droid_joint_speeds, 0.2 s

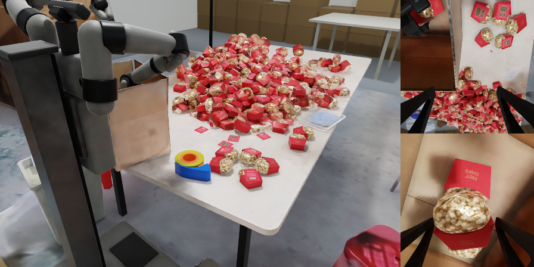R joints -80 7 -104 -111 66 48 2, 207 91 75, -4 18 -98, 98 22 0, 89. L joints -102 81 -74 -108 -38 -79 -40, 311 254 383, 22 -5 -98, 22 98 -1, 89. Camera -429 -899 705, 65 58 -49, 67 -74 0

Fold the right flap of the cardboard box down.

[-0.03, 0.04, 0.02, -0.03, 0.02, 0.00, -0.01, 0.00, 0.00, -0.03, -0.03, 0.00, 0.03, 0.02, -0.03, 0.03]
